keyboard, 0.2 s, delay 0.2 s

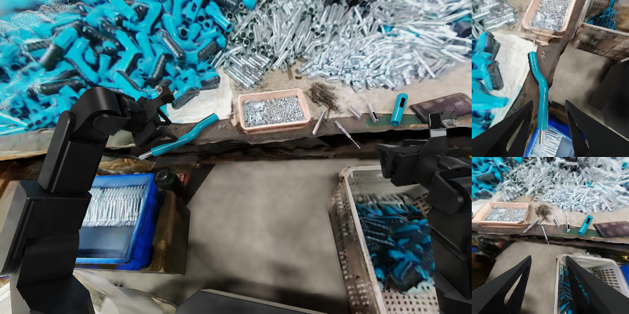R 302 427 255, -9 53 84, 99 -1 11, 56. L -205 444 340, 43 85 30, 41 11 -90, 51. Camera 1149, -7 86 50, 100 8 0

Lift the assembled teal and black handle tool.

R> d2 r1 w5 L> a12 f2 w1 k1 e1 j1
